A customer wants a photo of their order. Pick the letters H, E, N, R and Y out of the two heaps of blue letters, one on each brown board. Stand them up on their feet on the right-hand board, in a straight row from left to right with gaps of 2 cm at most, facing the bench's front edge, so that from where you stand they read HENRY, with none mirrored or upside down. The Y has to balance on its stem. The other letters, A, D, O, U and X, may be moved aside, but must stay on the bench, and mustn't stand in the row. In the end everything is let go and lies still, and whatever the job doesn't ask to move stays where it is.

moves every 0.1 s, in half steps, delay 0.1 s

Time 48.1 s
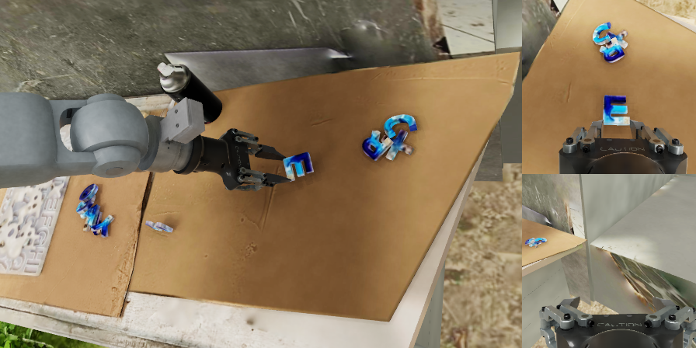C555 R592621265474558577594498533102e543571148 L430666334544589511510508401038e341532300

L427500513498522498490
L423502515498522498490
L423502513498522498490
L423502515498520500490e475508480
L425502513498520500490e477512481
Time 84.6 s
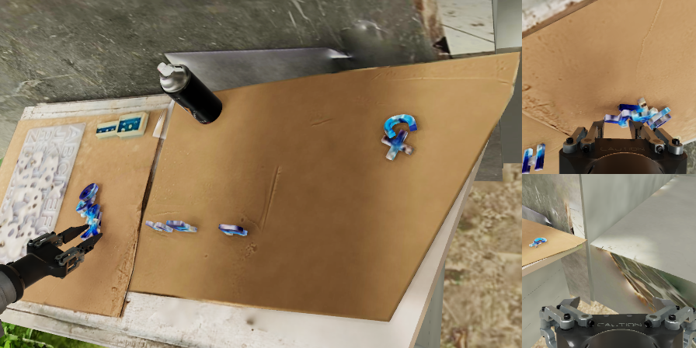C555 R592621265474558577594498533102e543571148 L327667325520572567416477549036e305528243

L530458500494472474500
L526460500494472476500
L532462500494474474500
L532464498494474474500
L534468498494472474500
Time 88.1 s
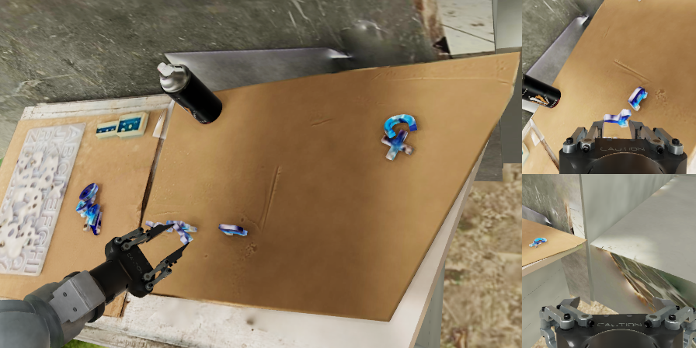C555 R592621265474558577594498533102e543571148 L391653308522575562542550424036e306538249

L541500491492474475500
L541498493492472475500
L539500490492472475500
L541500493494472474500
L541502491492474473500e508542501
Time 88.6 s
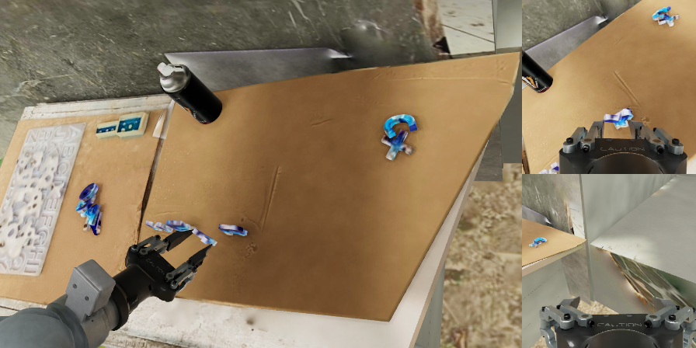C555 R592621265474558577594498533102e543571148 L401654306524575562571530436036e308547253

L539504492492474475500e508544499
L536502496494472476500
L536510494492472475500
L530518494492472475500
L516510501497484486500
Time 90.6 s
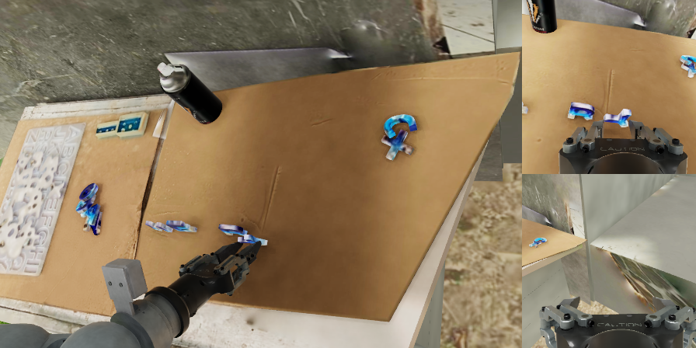C555 R592621265474558577594498533102e543571148 L416663305526573563597483481036e315569254

L500496502
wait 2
L500474502500500500519
L500450500500500500519
L502436502500500498514
L504436500
L502462502
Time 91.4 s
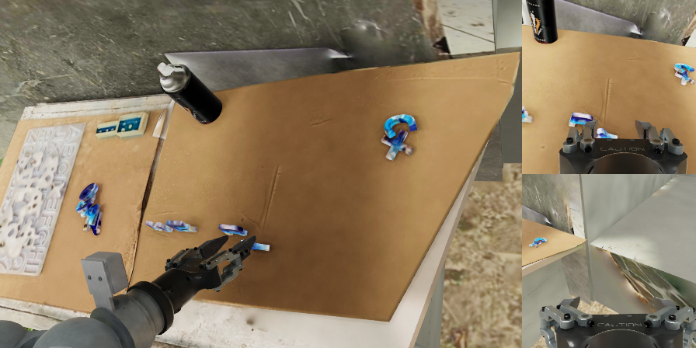C555 R592621265474558577594498533102e543571148 L416654305526573563597483480055e313565254

L502486500
hold
hold
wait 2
L500504500500514504468
L498508502499530508468
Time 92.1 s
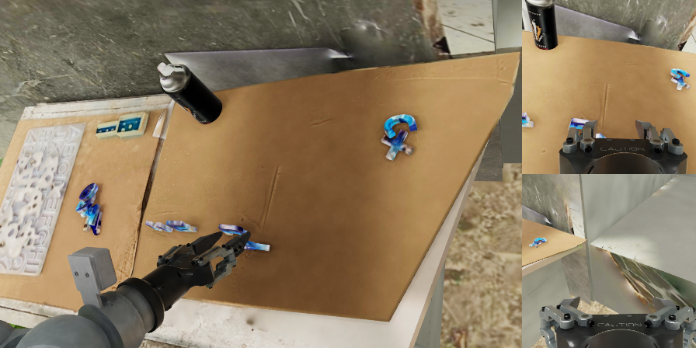C555 R592621265474558577594498533102e543571148 L417651305528573562596483478050e312561254

L490512503499534512477
L488512503499534512494
L492510503499534510500
L490510505499532512500
L492510505499534512500
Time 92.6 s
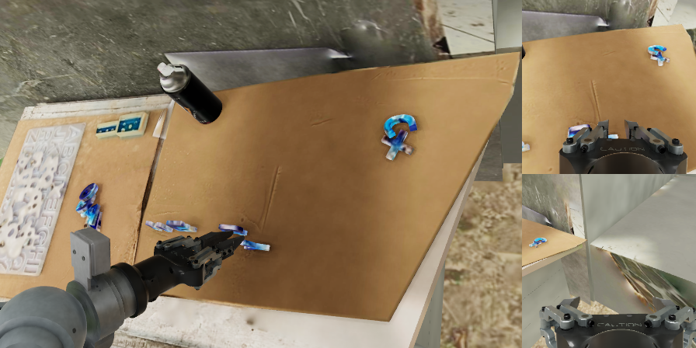C555 R592621265474558577594498533102e543571148 L416653304539577550585490449023e309551253

L492510507499534510500
L487510509499532510500
L490510507501532512500
L492510507501534512500
L494510508499534510500
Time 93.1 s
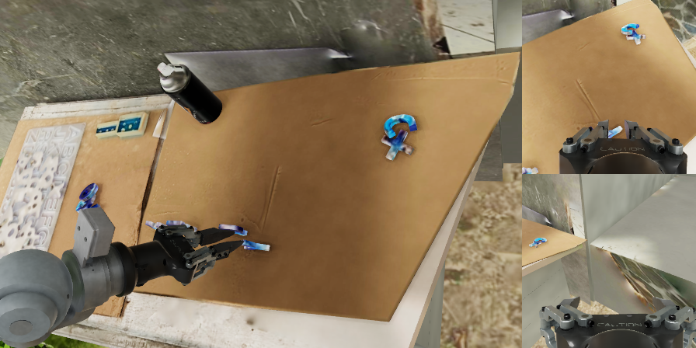C555 R592621265474558577594498533102e543571148 L415655304545582535565497424023e308546253

L489508511499532510500
L489510509499532510500
L492510507499534510500
L494510508499534510500
L493510510501532510500
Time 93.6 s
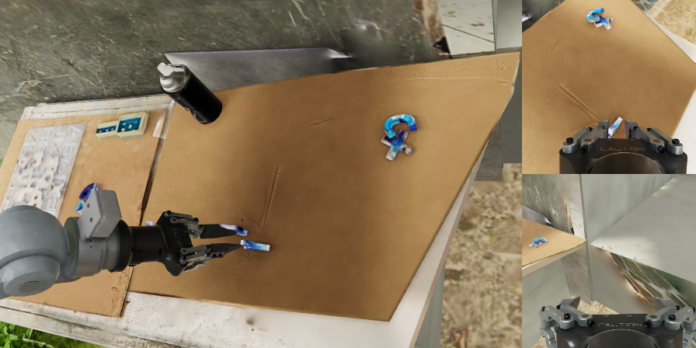C555 R592621265474558577594498533102e543571148 L413658304547586519537500407023e309546255

L494510508499532510500
L494510504497534510500
L494512506499534510500
L494514504499534512500e515524521
L494512502499534512500e517524523
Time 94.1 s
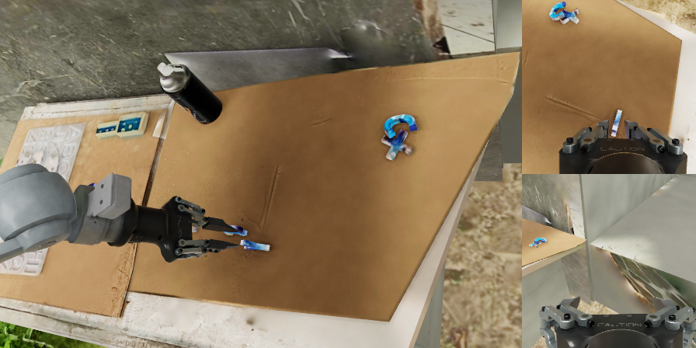C555 R592621265474558577594498533102e543571148 L412660305542591504506501400023e311550260

L495508508499532510500
L495510508499534508500
L498508504500520504500
L498504502
hold
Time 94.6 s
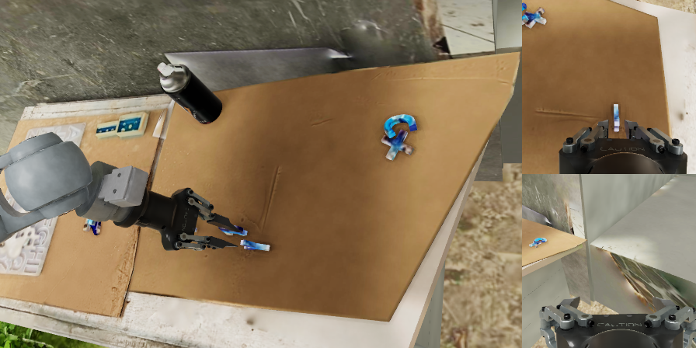C555 R592621265474558577594498533102e543571148 L411661306536593494481501402023e315554266

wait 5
L506518498
L512532499498498502500
L514532495
L510526499
L506522498
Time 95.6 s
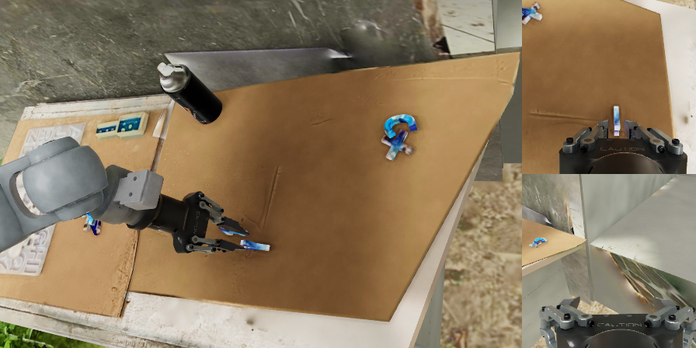C555 R592621265474558577594498533102e543571148 L413667305535593493482500402023e317557268

L506520496
L506516498
L506514496
L508514499
L506514496
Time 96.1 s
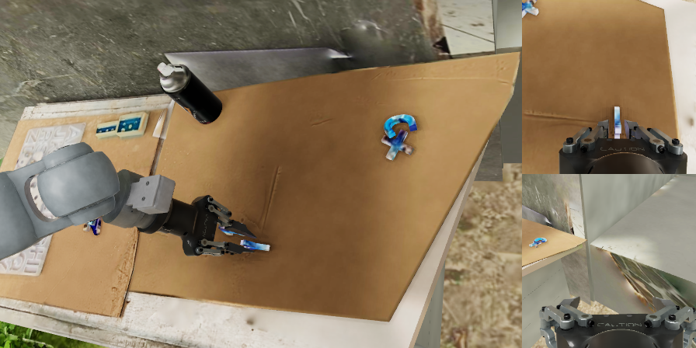C555 R592621265474558577594498533102e543571148 L414671305535594493482499402023e318559269

L506512498
L504506498
L504502498
hold
hold
L502502498500500500477
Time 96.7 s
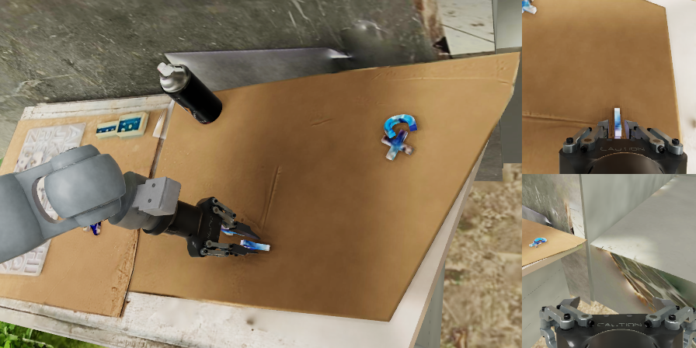C555 R592621265474558577594498533102e543571148 L415672305535594493482499402023e319560270

L500502496500500500477
L510492495500500500487
L520482493500500500494
L547482491500500498494
L561488490500500498494
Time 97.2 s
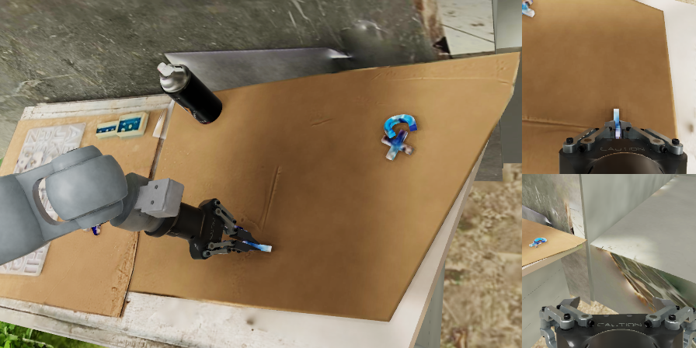C555 R592621265474558577594498533102e543571148 L417671304534594493482499402007e320561270

L551492491
L538496494
L534498498
L534498494
L526498496
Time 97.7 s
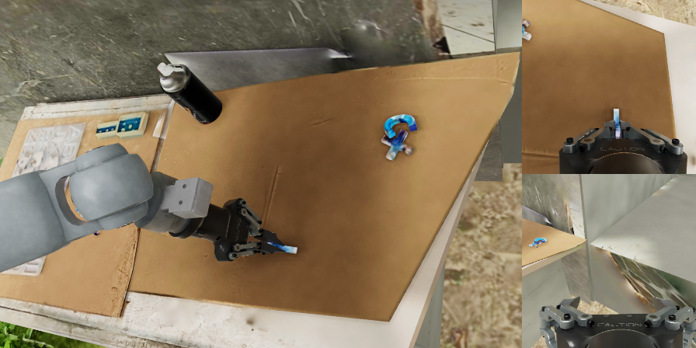C555 R592621265474558577594498533102e543571148 L428670302535594493482499402007e324566274

L522498497
L516498497
L512502499
L512506499e507494514
L512508499e509494517
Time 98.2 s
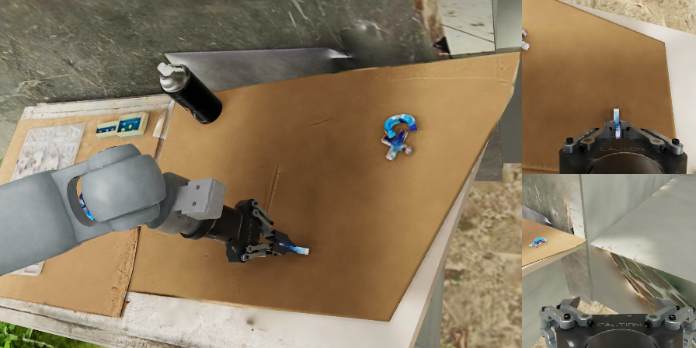C555 R592621265474558577594498533102e543571148 L433671301535593493482499402007e327568276

L508508499
L506506498
L504502500
hold
hold
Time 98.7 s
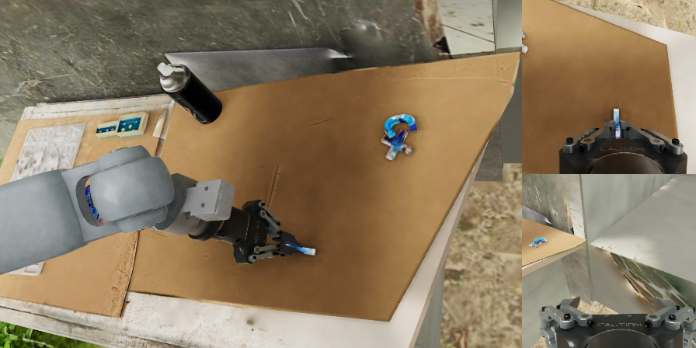C555 R592621265474558577594498533102e543571148 L434672301535593493482500402007e328568278

hold
L500502500500500500517
L500502500500500500517
L500500500500500500513
hold
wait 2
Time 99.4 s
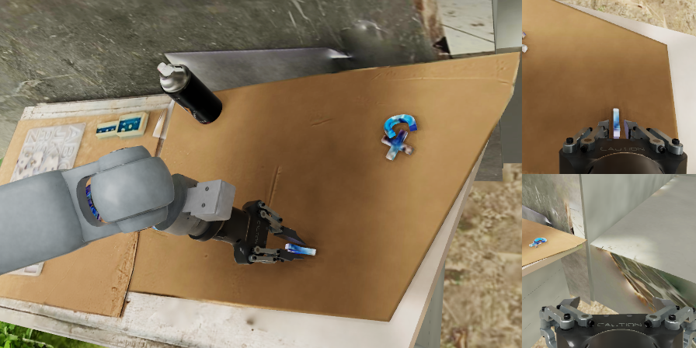C555 R592621265474558577594498533102e543571148 L434672300535593493482500402022e328568278

hold
L502500500497500486500
L502500500496500472500
L490506507496498470500
L494504506494498468500
L496504506494498468500
L492506507494498470500
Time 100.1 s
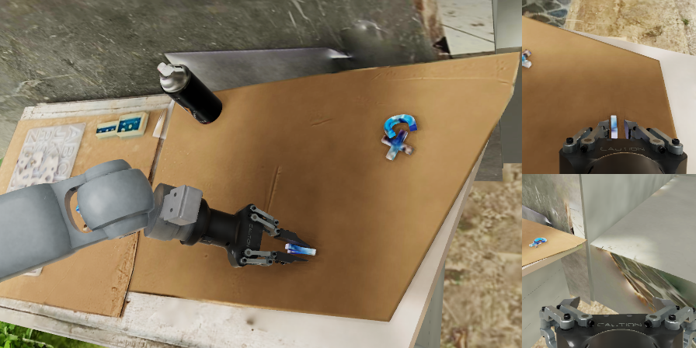C555 R592621265474558577594498533102e543571148 L436672299559580489481500402022e323567272

L494504508494498470500
L491506509496498470500
L492508507496500470500
L494508506494500470500
L494506508497498484500
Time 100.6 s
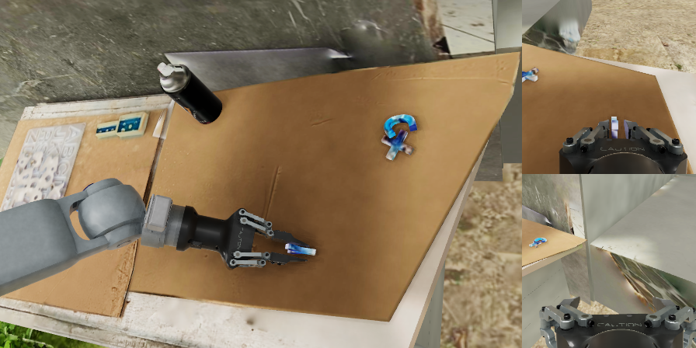C555 R592621265474558577594498533102e543571148 L437672299580558485481501402022e322570268

L492508507e501512490
L500498506e501508492
hold
hold
hold
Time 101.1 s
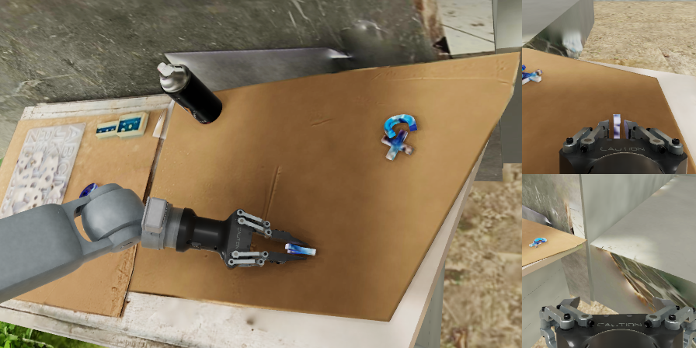C555 R592621265474558577594498533102e543571148 L436673300583554485482501402022e323572266

hold
L500500500500500500478
L500500500500500500478
L500500500500500500487
L500500500500500500494
L500500500500500500494
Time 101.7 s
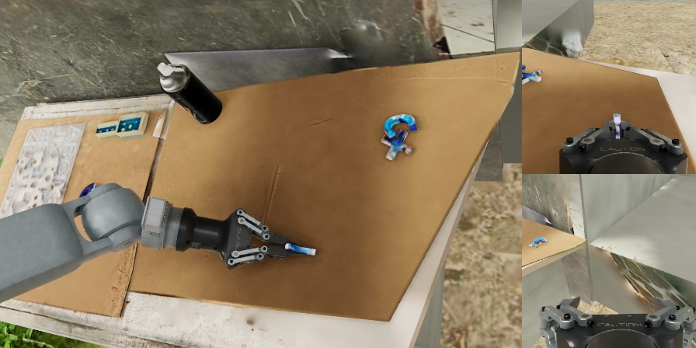C555 R592621265474558577594498533102e543571148 L436673300583554485482501402007e322572266

L500500500500500500494
L500486500500496504494
L498470500500490506494
L498468502501480512494
L498478500503472518494
L501480492501472518494
L499480492499474518494
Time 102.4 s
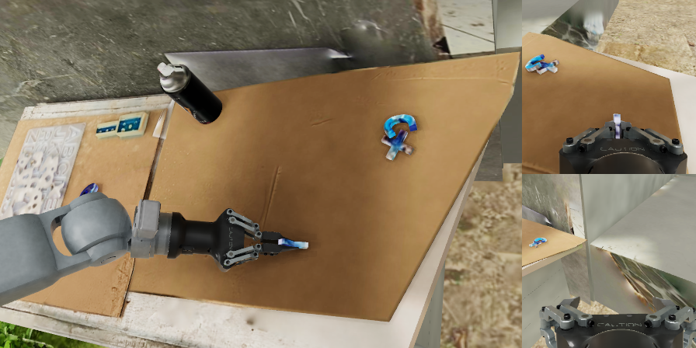C555 R592621265474558577594498533102e543571148 L434669302576565500499501400007e317565262

L494482496499474520494
L490484495497474522494
L490486495495476522494
L488486497494478524494
L484488497492482528494
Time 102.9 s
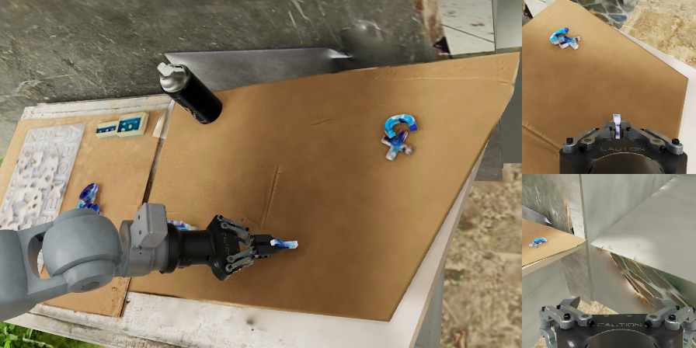C555 R592621265474558577594498533102e543571148 L429667302558580514524500403007e315561260

L488488499492486528494e513518513
L494488504495494522494
L498490502495502516494
L494494504497502512494
L488502497497504514494
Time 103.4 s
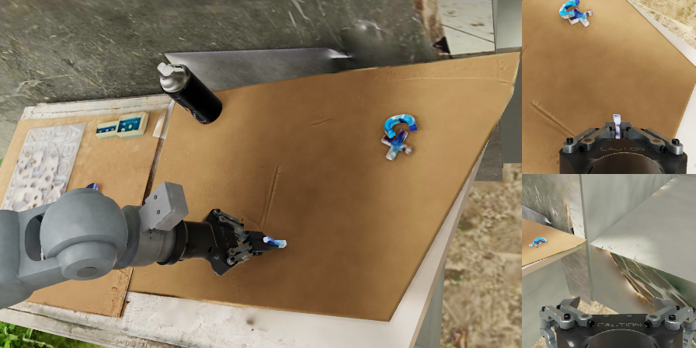C555 R592621265474558577594498533102e543571148 L426665303539591513532500405007e318560268

L486504493493506514494e529442574
L488500499495506516494
L480504501495510520494
L482504499495514522494
L476504504496520526494
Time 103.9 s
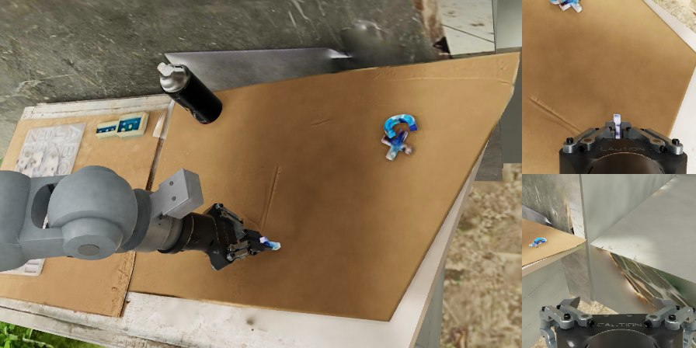C555 R592621265474558577594498533102e543571148 L423665302526596506525500403007e328545287

L476506502494526526494e597412588
L476506506496528526494
L475508510498528524494
L486506505499516514494e572452537
L487504509501516514494e572458531
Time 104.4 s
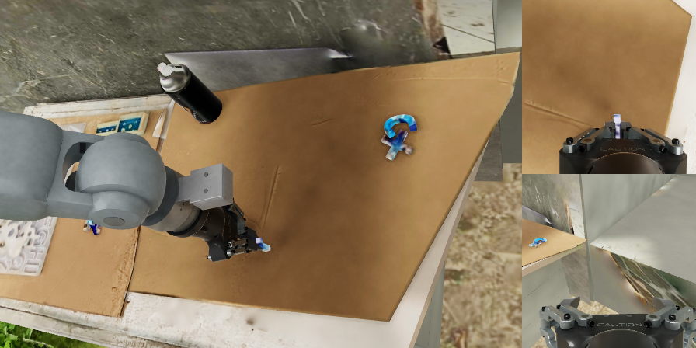C555 R592621265474558577594498533102e543571148 L419666303507600499503499400007e350528305

L484506507501522518494
L492504507501518514494
L490506507503518514494e577470521
L489508509503524516494e599464522
L493506510503520512494
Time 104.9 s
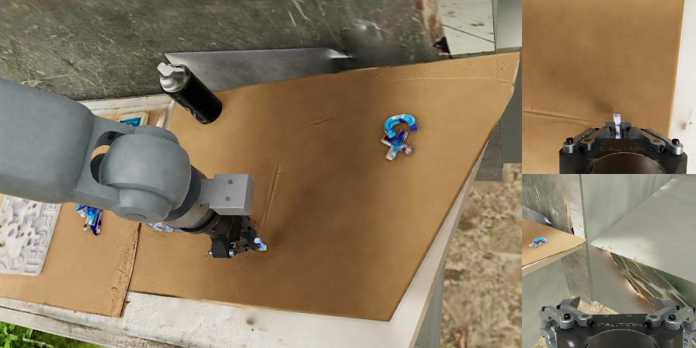C555 R592621265474558577594498533102e543571148 L417667304493600500486499401007e366520311

L494504506502506506494
L494500502e514492501
Le510492501
L498500504
hold
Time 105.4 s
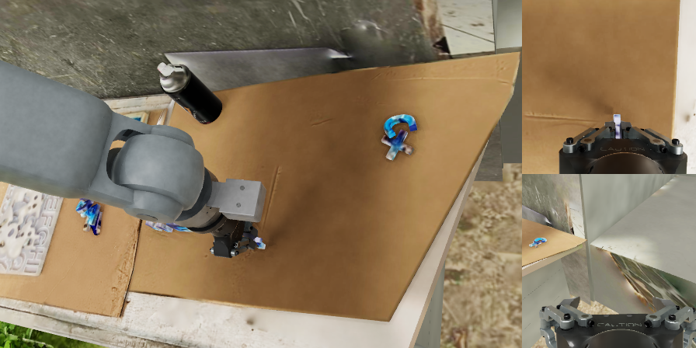C555 R592621265474558577594498533102e543571148 L416668305489599501480499402007e376517313

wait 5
L503502512
L505506520
L505508522e542482503
L501508516e552476501
L499502518
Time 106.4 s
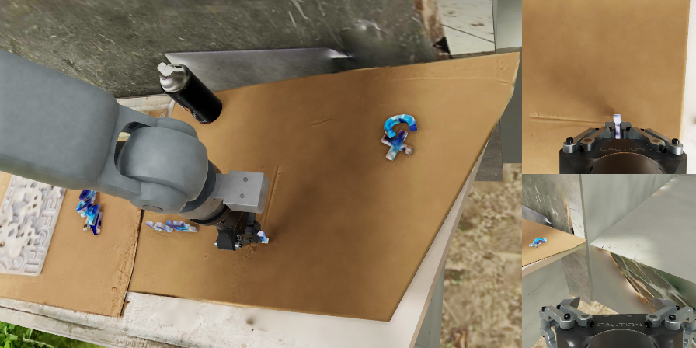C555 R592621265474558577594498533102e543571148 L417669308490599501480499402007e380516313

L499504514
L501502508e534486500
L500506502e538488500
L498510502
L498510500
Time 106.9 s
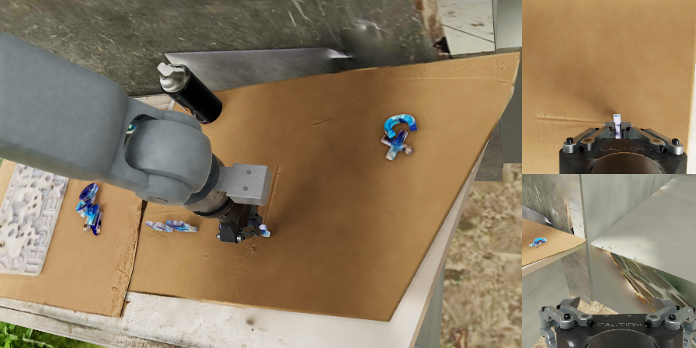C555 R592621265474558577594498533102e543571148 L417670310489599502480500402007e387513313

L500506498
hold
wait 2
L500500498500500500540
L500500500500500500540
L500500498500500500540
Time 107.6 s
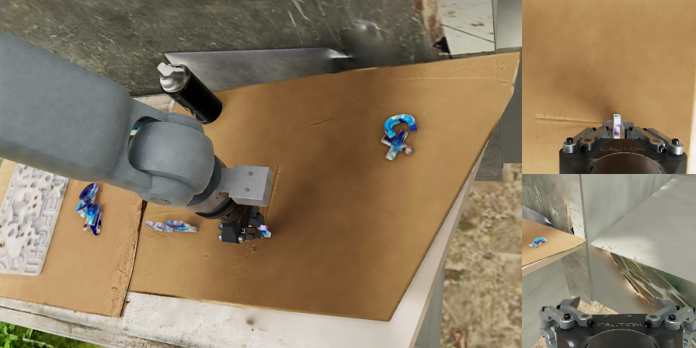C555 R592621265474558577594498533102e543571148 L417671310489599502480500402024e388514314

L500500498500500500523
L500500498500500500510
hold
hold
hold
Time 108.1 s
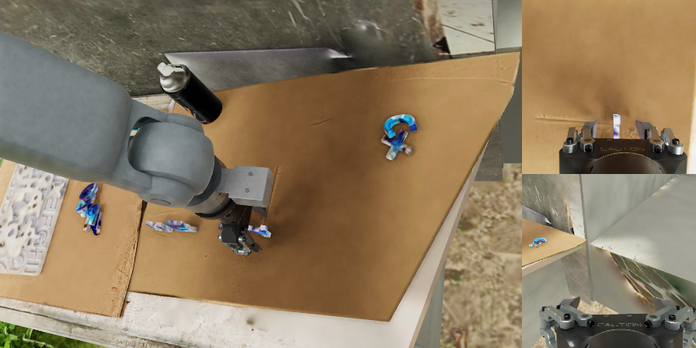C555 R592621265474558577594498533102e543571148 L417671310489599502480500402056e388513313

hold
L500484500
L500470500
L500452502
L500442500
L476452506e487442481
L447466513498500498500e475450480
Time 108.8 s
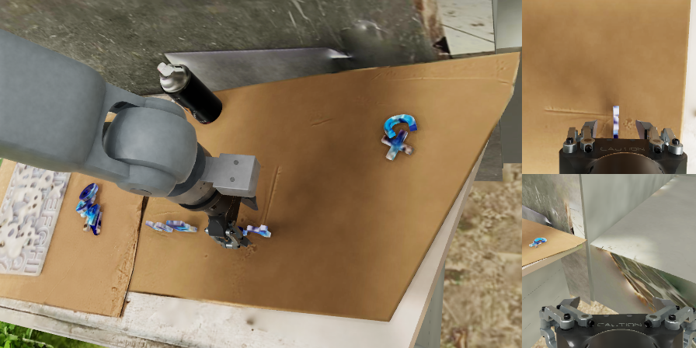C555 R592621265474558577594498533102e543571148 L416662311489599502480500402056e385505311

L441478512
L441488514500500498500
L435498514
L423500517
L455498511
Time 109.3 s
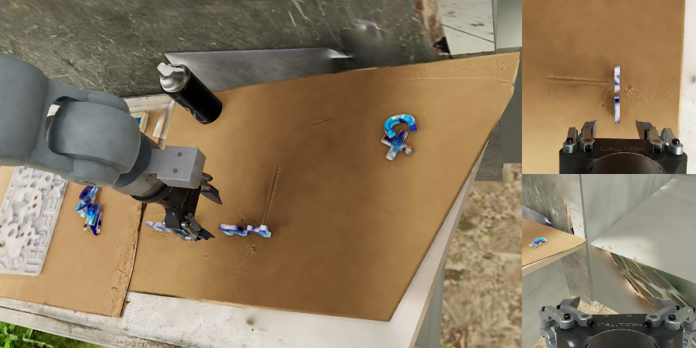C555 R592621265474558577594498533102e543571148 L401658314491600501479499402056e377498307

L455496515500498498500
L443498518
L422498523500498498500
L455498515
L453498517
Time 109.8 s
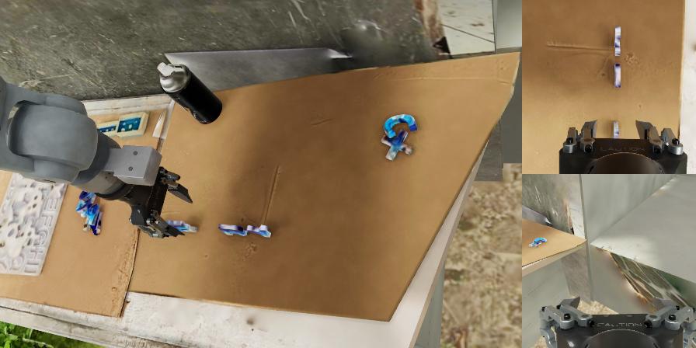C555 R592621265474558577594498533102e543571148 L387658317493600501480499402056e369496305

L443498518500500498500
L423498521e431504478
L451498515e441508480
L455500517500498498500
L443498520
